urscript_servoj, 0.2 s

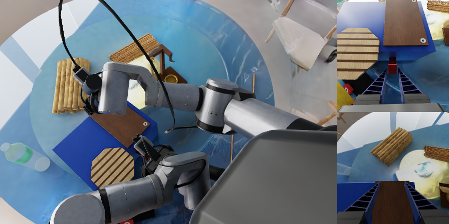R joints -69 -22 33 -69 -26 77 -51, 610 -85 162, 62 3 -78, 5 -100 0, 69. L joints -93 12 -95 -105 41 94 -37, 350 -62 96, 67 4 -74, 6 -100 0, 33. Camera 161 37 825, 31 -34 -89, -74 -67 0
servoj([-1.1985, -0.3764, 0.5691, -1.1997, -0.4611, 1.3522, -0.8824]) # right
rq_move(84) # right
servoj([-1.6189, 0.2116, -1.6594, -1.8315, 0.7146, 1.6381, -0.6512]) # left
rq_move(174) # left

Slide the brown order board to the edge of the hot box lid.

rq_move(83) # right
rq_move(173) # left
